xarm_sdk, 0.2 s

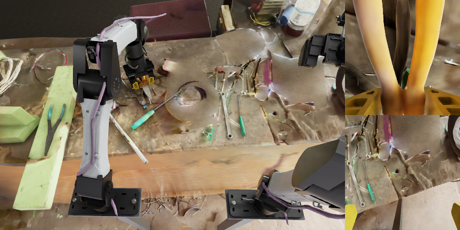R 257 -342 300, 43 -11 -90, -25 -97 0, 94. L 427 153 26, -14 -5 -99, 40 -91 -1, 39. Camera -120 -2 710, 51 5 -86, 2 -100 -4
right.set_servo_cartesian([256.6, -341.9, 300.3, 179.7, -26.2, -14.3])
right.set_gripper_position(846)
left.set_servo_cartesian([426.9, 153.0, 25.8, -179.5, 8.7, 23.9])
left.set_gripper_position(353)

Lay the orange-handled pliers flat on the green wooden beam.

right.set_servo_cartesian([256.5, -341.9, 300.6, 179.7, -26.2, -14.2])
right.set_gripper_position(850)
left.set_servo_cartesian([427.0, 153.1, 42.8, -180.1, 8.5, 23.7])
left.set_gripper_position(0)
